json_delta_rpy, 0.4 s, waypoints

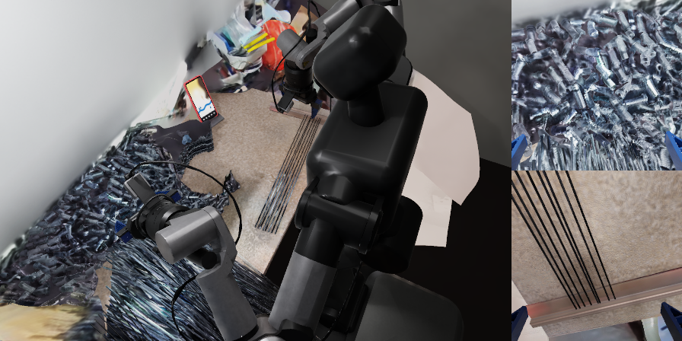R 261 -335 121, -5 -19 -98, 98 -21 0, 101. L 440 322 250, 80 -21 -57, -26 -97 -1, 102. Camera -35 625 1031, 27 -55 -79, -89 -45 0

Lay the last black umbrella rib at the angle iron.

{"right": {"position": {"x": 1.8, "y": -10.5, "z": 3.1}, "rotation": {"roll": -0.5, "pitch": -0.3, "yaw": -0.8}, "grip": 1.00}}
